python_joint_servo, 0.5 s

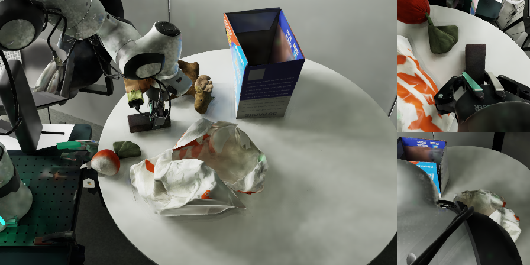R joints 16 13 17 -134 -1 139 18, 394 266 25, -15 -2 -99, -26 97 2, 47. Camera 548 -777 1179, -1 65 -76, 100 3 1
arm.servo_j([0.275, 0.226, 0.295, -2.344, -0.014, 2.424, 0.311])
arm.gripper.move(0.047)

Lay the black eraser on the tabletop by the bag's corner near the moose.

arm.servo_j([0.288, 0.246, 0.291, -2.334, -0.053, 2.452, 0.361])
arm.gripper.move(0.006)
